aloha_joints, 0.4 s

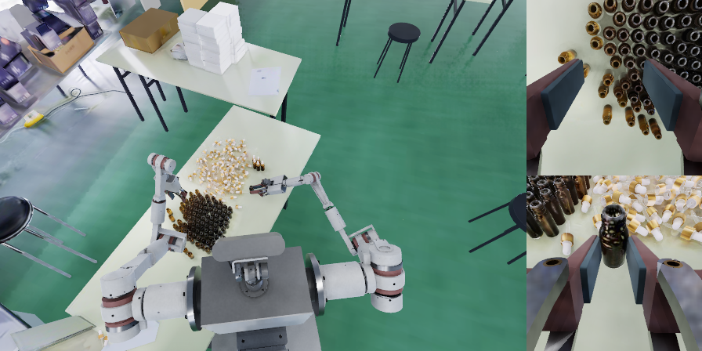R joints 131 -78 -116 -74 68 71 -49, 558 -24 89, 26 77 -59, 94 -33 -2, 21. L joints -126 -93 109 -110 -15 143 -7, 495 329 190, 1 -1 -100, -37 -93 0, 50. Camera -156 -25 1334, 54 -4 -84, -11 -99 -2
[-2.192, -1.616, 1.901, -1.920, -0.265, 2.493, -0.128, 0.64, 2.289, -1.358, -2.027, -1.297, 1.179, 1.243, -0.851, 0.27]

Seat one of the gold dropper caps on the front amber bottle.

[-2.188, -1.615, 1.899, -1.920, -0.262, 2.493, -0.132, 0.64, 2.393, -1.264, -1.915, -1.072, 1.156, 1.124, -0.850, 0.18]
